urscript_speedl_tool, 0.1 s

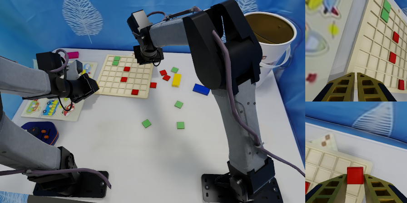R -39 521 551, -8 83 55, 98 -2 18, 23. L -238 535 416, 35 74 57, 84 -52 17, 2. Camera 555, -3 84 55, 100 4 0

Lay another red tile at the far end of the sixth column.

speedl(in_tool([-0.014, -0.044, 0.014, -0.28, -0.14, 0.34]), a=5) # right
rq_move(209) # right
speedl(in_tool([-0.001, -0.002, 0.003, 0.00, 0.00, 0.00]), a=5) # left
rq_move(250) # left
